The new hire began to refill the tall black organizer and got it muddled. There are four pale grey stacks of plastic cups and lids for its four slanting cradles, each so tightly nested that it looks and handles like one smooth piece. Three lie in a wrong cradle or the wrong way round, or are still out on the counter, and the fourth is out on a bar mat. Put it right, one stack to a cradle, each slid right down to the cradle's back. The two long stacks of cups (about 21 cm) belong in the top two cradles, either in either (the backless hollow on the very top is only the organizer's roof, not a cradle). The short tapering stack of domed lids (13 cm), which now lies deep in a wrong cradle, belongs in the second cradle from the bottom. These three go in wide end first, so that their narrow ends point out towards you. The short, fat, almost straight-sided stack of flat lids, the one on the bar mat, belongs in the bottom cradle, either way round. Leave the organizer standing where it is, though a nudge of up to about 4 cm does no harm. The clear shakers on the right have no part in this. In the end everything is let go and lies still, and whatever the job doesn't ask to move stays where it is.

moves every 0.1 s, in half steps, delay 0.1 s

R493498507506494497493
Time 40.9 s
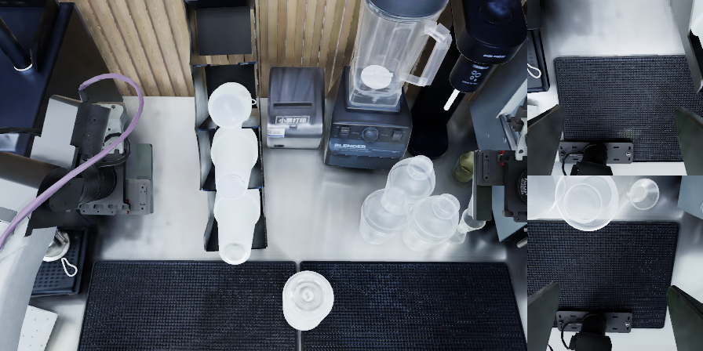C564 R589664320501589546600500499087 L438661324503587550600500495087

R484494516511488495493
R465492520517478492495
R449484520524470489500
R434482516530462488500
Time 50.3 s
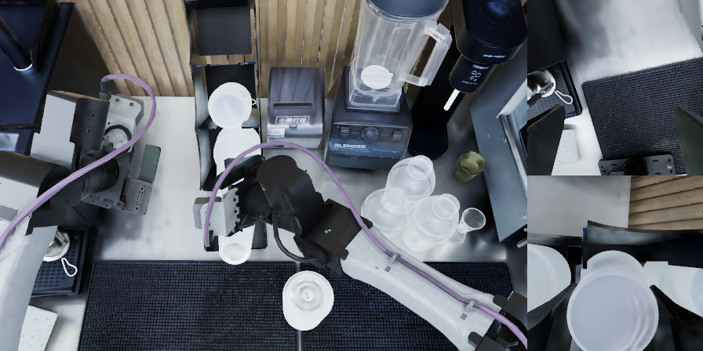C564 R478675339422542547497423563056 L437658329505583556595514471087

R517422430480502496490 L521470541522546515500
R521414426486502498490 L521470543522546515500
R526406425490502501490 L523468543522548515500
R528404423496502503490 L523468543522548515500
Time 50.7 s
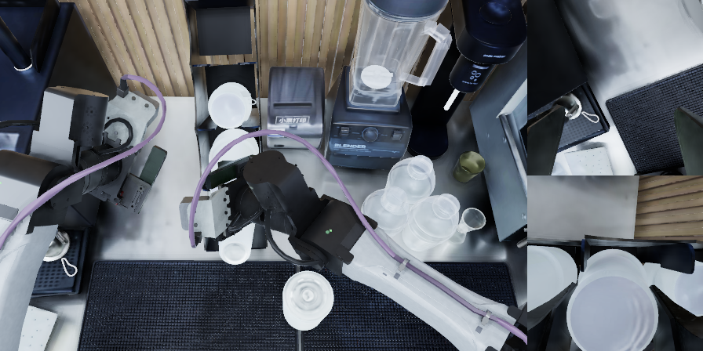C564 R476666333424547545495427568056 L438656333510579560586524455087

R528402419500502504490 L523468543523548513500
R529402417 L523468543523546513500
R531402417503500504490 L523468543523546513500
R531402417503500504490 L525468543522546515500
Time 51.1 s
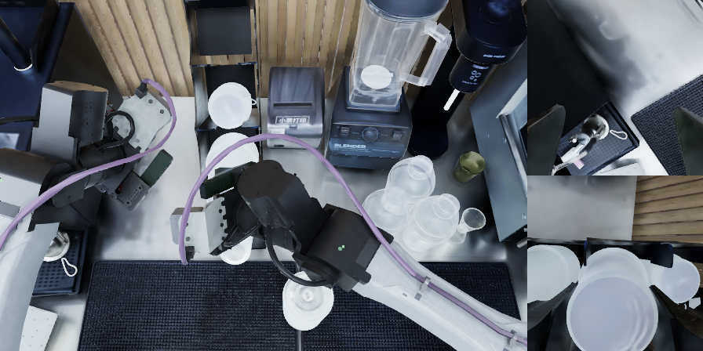C564 R477656324425548546495427568056 L440654337516576563572534440087

R531404417505500507490 L525466543524546515500
R531404417505500507490 L523466543524544515500
R534402422507502509490 L523466543525544513500
R540402424507504511490 L523466545525544513500
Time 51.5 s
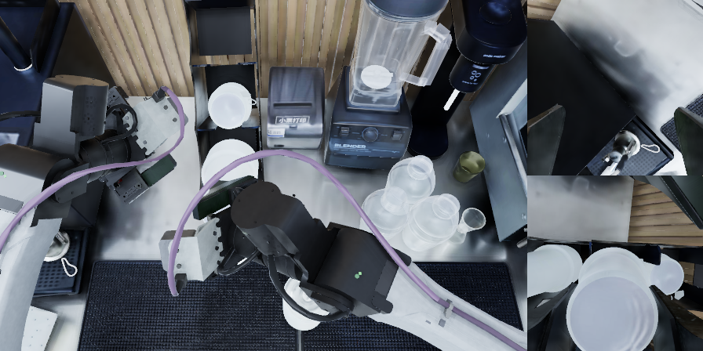C564 R477647314425548546493426567056 L442652342523574564555544429087

R548404425506508513490 L525466545525544513500
R572410437504514515490 L521466543525538513500
R597412452506520517490 L517466542523532513500
R615412470508526519490 L511468540523526511500
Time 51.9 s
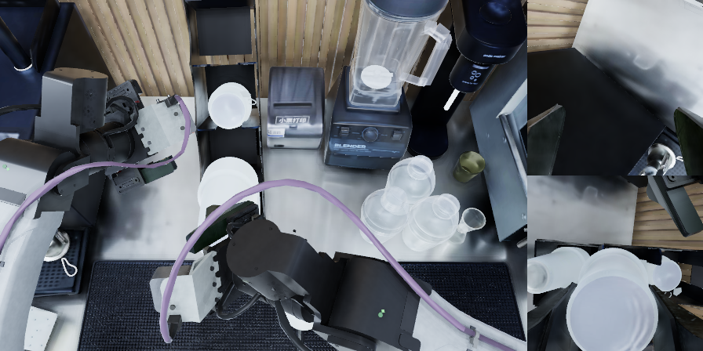C564 R478641302425549545493427568056 L444651346529571564537553424087

R624416475510528519490 L527470540521518509500
R622430477508526517490 L544476536519512506500
R620448479506524513490 L560480536519508506500
R594468490505520509490 L549480530518504504500
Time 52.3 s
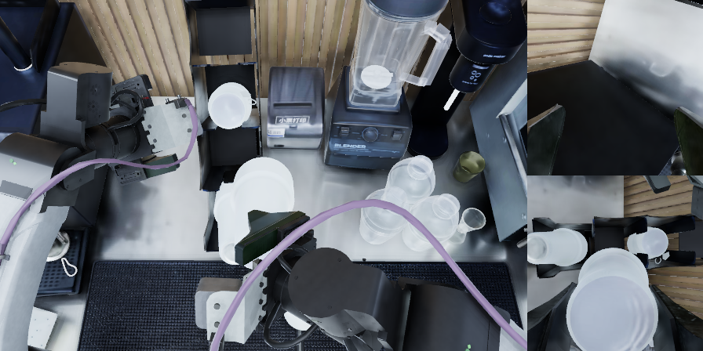C564 R492631296426542553505426567056 L448649349531569565528559424087

R592474487505518509490 L553482529519504506500
R595472486507516509490 L559486528519502508500
R597470482507516511490 L569492527519504510500
R597462484508514513490 L577502526515506512500
